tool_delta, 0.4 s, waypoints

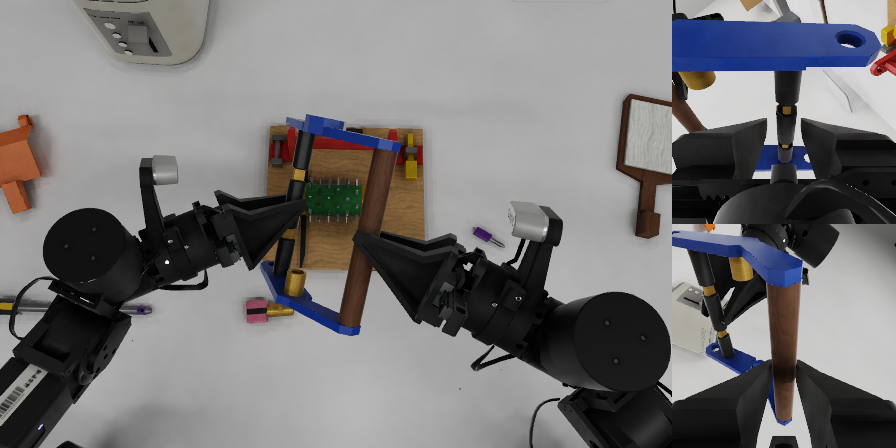R 28 432 92, -88 0 48, -21 -90 -38, 19. L -42 514 145, 90 10 42, -30 84 45, 31. Camera 759, 0 97 24, 100 0 0

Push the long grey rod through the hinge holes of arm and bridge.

R500500500500500500481 L491512459494498496512
